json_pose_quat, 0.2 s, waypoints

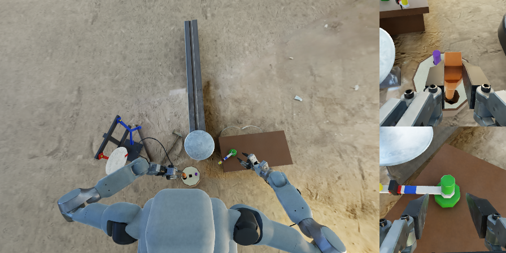R 357 -349 245, 59 48 -65, 64 -77 1, 46. L 233 27 252, -8 -82 -57, -99 10 -1, 18. Camera 79 -26 1516, 36 1 -93, 0 -100 -1
{"right": {"position": [0.357, -0.349, 0.245], "rotation": [0.136, -0.853, -0.309, -0.398], "gripper": 0.046}, "left": {"position": [0.233, 0.027, 0.252], "rotation": [0.344, 0.592, -0.658, 0.314], "gripper": 0.018}}

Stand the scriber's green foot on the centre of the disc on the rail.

{"right": {"position": [0.368, -0.341, 0.231], "rotation": [0.138, -0.852, -0.312, -0.397], "gripper": 0.038}, "left": {"position": [0.231, 0.027, 0.234], "rotation": [0.346, 0.593, -0.657, 0.311], "gripper": 0.000}}
